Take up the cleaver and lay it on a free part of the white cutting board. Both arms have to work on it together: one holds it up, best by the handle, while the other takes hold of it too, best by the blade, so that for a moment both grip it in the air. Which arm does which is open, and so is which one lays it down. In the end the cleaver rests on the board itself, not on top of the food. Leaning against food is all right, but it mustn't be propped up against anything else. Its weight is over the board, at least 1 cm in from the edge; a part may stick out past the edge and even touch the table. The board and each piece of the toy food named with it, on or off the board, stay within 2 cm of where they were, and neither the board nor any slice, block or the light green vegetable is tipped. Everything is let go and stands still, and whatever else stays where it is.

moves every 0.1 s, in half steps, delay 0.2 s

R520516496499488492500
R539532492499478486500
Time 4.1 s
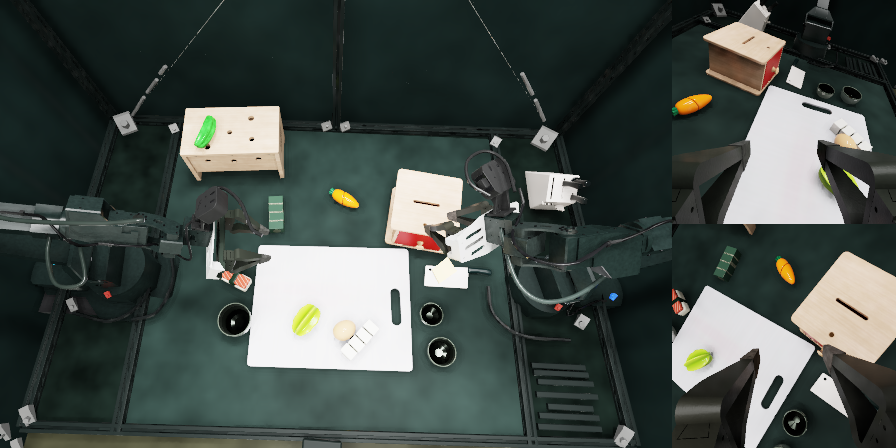C567 R547657321445569547580527553055 L471672315591542504484524596055

R564554487497462476494
R583570484496454470494
R587582482495450466493
R586588480493448465500
R584594480492448464495
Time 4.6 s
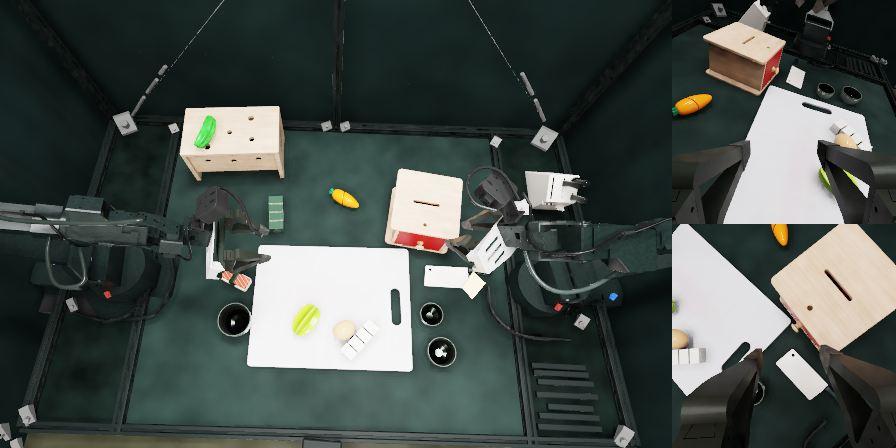C567 R560668318448579533566513574049 L471672315591542504484524596055

R581600480492450464500
R570606481492450464495
R564610481492450464500
R546602484492456467495
R532594488492462472500
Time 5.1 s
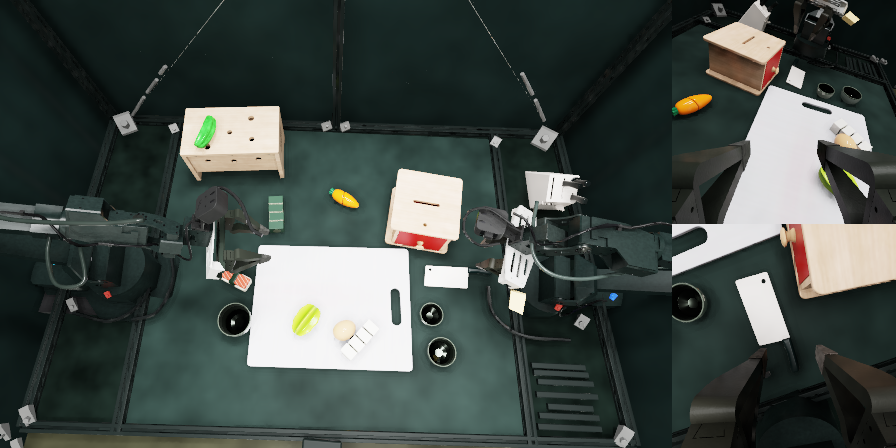C567 R578690315465593512529499596042 L471672315591542504484524596055

R516574490493474481495
R507558495495486488500
R500532497497496495500
R498516496
R498504496
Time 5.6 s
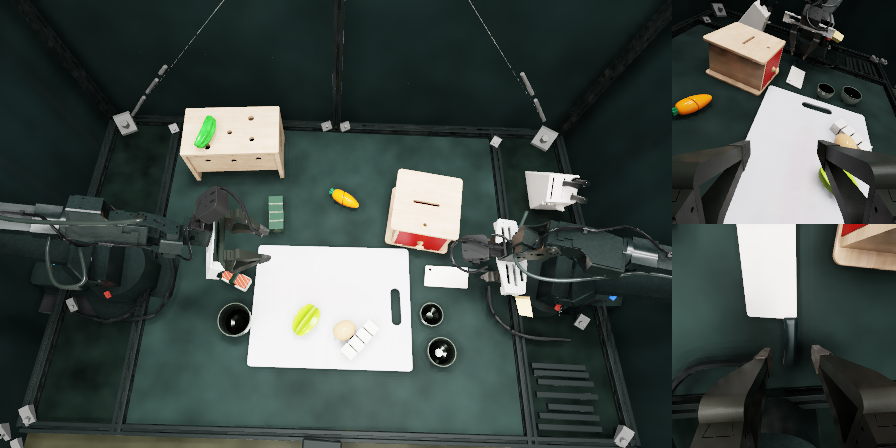C567 R584707313480598503505498600036 L471672315591542504484524596055

R497502497
R498502496
R498502496
hold
hold
hold
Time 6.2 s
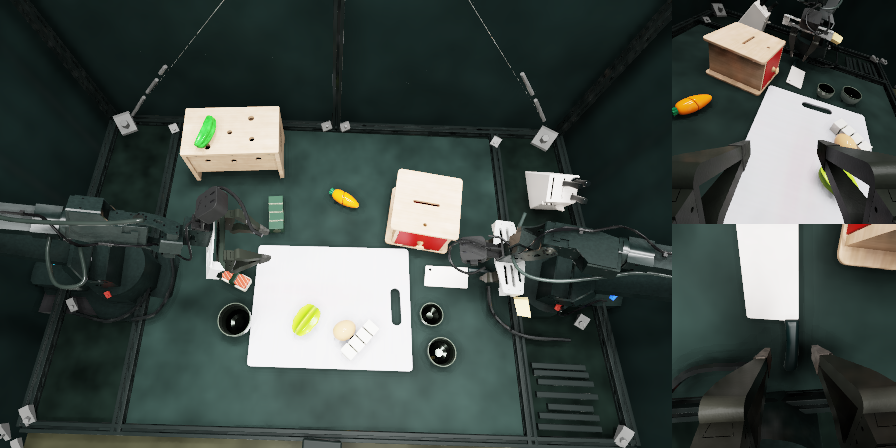C567 R584708313480598502505499600036 L471672315591542504484524596055

hold
R497510500
R496522499498502499500
R496526499
R498522499
R500514500499500502492
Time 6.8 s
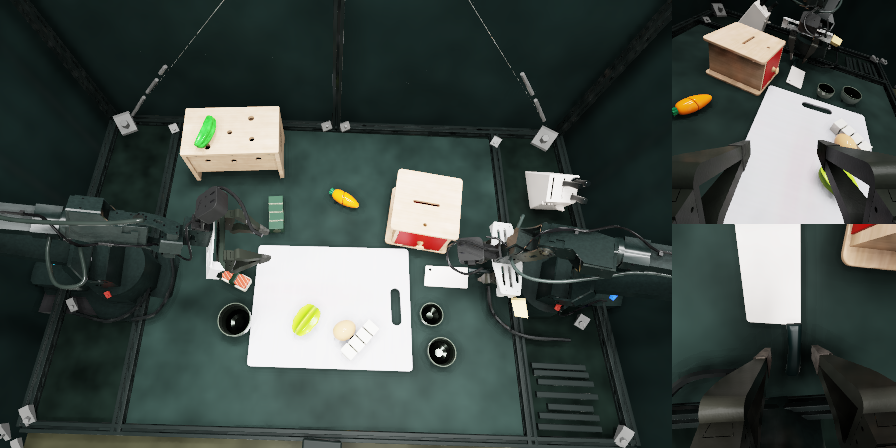C567 R584710313481598501506500600036 L471672315591542504484524596055

R500510500499500502492
R500504500502500501468
R500502500502500501472
R502500501500500500486
R499500502500500500488
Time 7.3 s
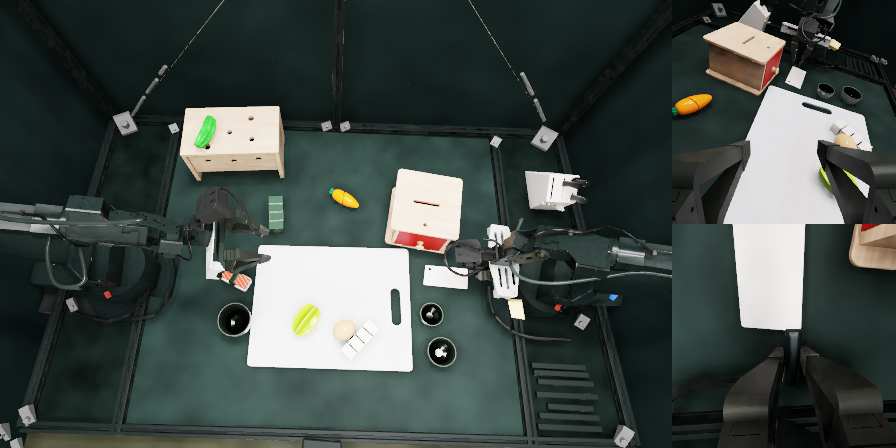C567 R584713313480598501506500600014 L471672315591542504484524596055

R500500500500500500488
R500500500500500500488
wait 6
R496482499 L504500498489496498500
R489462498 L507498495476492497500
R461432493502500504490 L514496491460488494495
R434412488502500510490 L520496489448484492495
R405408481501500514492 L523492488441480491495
